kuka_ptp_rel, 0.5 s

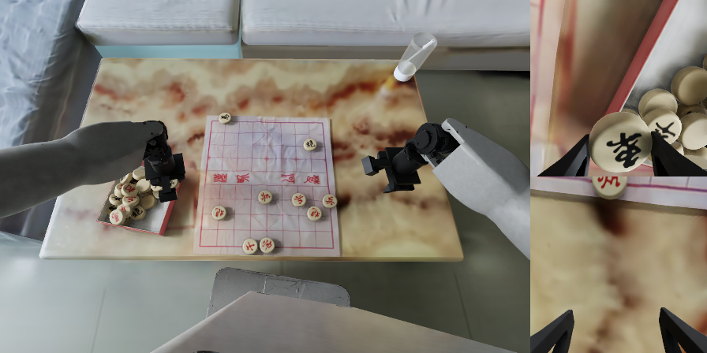R joints -26 -52 50 102 25 -25 80, 468 -225 139, -8 13 -99, 97 23 -4, 67. L joints 38 69 -76 -101 -37 -27 67, 392 386 82, -15 9 -99, -40 90 14, 46. Torso joints -485. Base. Head 8 68. Camera 154 66 822, 37 5 -93, 15 -99 0

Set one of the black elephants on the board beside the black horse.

R: GRIP(68.0)
L: PTP_REL {A1 2.46, A2 -6.52, A3 1.75, A4 6.88, A5 5.48, A6 3.40, A7 5.78}
L: GRIP(40.9)
SET_base({forward 0.0, left 0.0, turn_left -0.06})
